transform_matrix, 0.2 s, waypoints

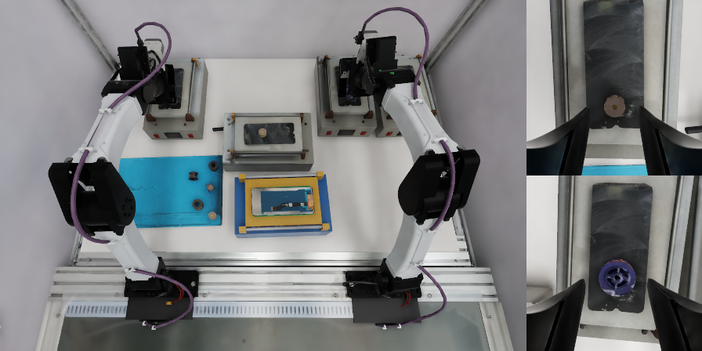R 554 -239 139, 69 5 -72, 7 -100 1, 64. L 529 316 141, 70 1 -72, 1 -100 -1, 47. Camera 20 24 844, 34 0 -94, 0 -100 0
right matrix: 0.722 0.074 0.688 0.554 0.058 -0.997 0.047 -0.239 0.689 0.006 -0.724 0.139; gripper: 0.064
left matrix: 0.717 0.009 0.697 0.529 0.002 -1.000 0.012 0.316 0.697 -0.007 -0.717 0.141; gripper: 0.047

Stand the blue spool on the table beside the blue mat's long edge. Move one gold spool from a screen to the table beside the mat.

right matrix: 0.710 0.065 0.701 0.560 0.047 -0.998 0.045 -0.239 0.703 0.001 -0.712 0.129; gripper: 0.065
left matrix: 0.705 0.007 0.709 0.533 0.001 -1.000 0.009 0.316 0.709 -0.005 -0.705 0.127
